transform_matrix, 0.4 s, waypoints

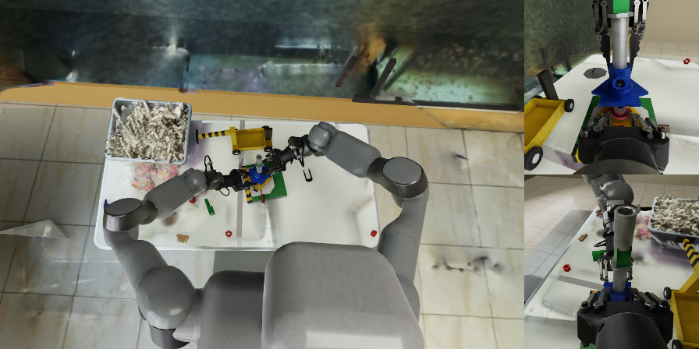R 490 59 172, -22 68 -70, 95 30 0, 33. L 484 73 80, 28 -83 -49, -95 -32 0, 35. Camera 70 47 1388, 32 0 -95, 5 -100 1
right matrix: -0.215 0.953 -0.216 0.490 0.665 0.304 0.682 0.059 0.716 0.003 -0.698 0.172; gripper: 0.033
left matrix: 0.155 -0.949 0.276 0.484 -0.462 -0.317 -0.828 0.073 0.873 0.001 -0.488 0.080; gripper: 0.035

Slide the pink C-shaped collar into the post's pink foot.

right matrix: -0.213 0.953 -0.216 0.490 0.664 0.303 0.683 0.059 0.716 0.002 -0.698 0.172; gripper: 0.000
left gripper: 0.051
